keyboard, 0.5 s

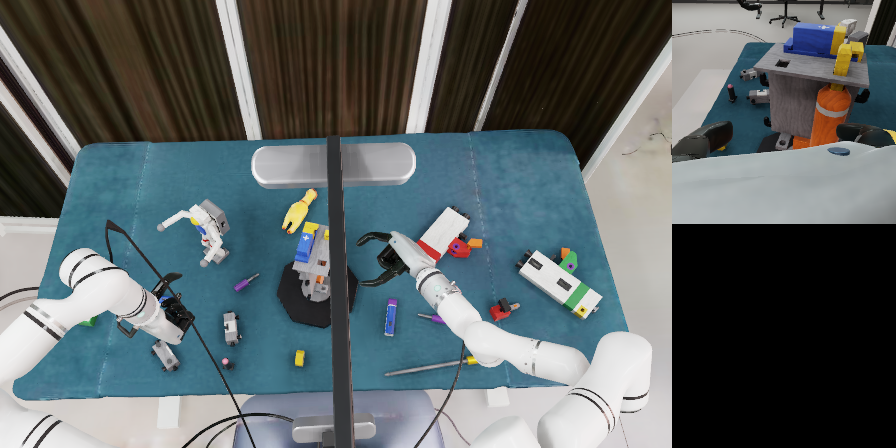R 50 1030 486, -95 30 -5, -6 -1 100, 84, tips -14 79 138, -25 148 150, -24 69 86, -40 74 74, -55 78 62. L -314 982 416, 20 41 89, -15 91 -39, 48, tips -11 88 129, 3 131 152, 10 72 83, 28 75 80, 45 79 71. Camera 1238, -1 87 49, 100 1 0

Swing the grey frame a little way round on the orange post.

R> d5 r30 s43 i1 q16 z22 thumb -1 -8 4 index 1 9 -2 L> z6
